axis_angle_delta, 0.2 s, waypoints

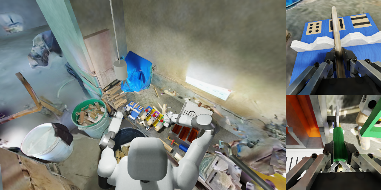R 585 -296 160, 47 -30 -83, 54 84 0, 22. L 787 184 24, 68 -36 -64, -52 -85 -7, 15. Camera -110 18 1335, 67 2 -74, 4 -100 1

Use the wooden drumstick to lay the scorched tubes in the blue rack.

right position: 0.4 -0.3 -0.8; rotation: -0.27 -0.77 -0.57 0.2; gripper: 0.0
left rotation: -0.10 0.94 -0.33 0.1; gripper: 0.0
